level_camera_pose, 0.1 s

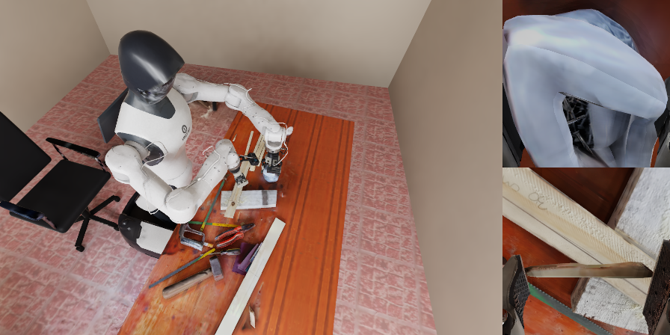R -52 1069 756, 23 97 10, 40 0 -92, 75. L 111 1134 850, -5 95 -30, -99 -1 14, 80. Camera 1170, 0 79 62, 100 0 0
R487767439523597510540500408075 L528783462495595470401499514080

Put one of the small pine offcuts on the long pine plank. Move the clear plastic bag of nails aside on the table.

R492768429524597506526500404034 L530778463497595469400500508040
